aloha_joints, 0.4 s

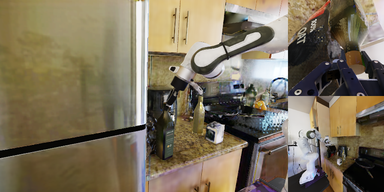R joints 52 -23 -24 -139 6 142 -38, 458 273 290, 23 36 -90, -85 52 -1, 32. Camera -168 653 507, 90 -37 -22, -38 -93 1
[0.911, -0.393, -0.416, -2.419, 0.113, 2.479, -0.666, 0.37]

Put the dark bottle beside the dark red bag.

[0.949, -0.341, -0.453, -2.383, 0.170, 2.487, -0.731, 0.00]
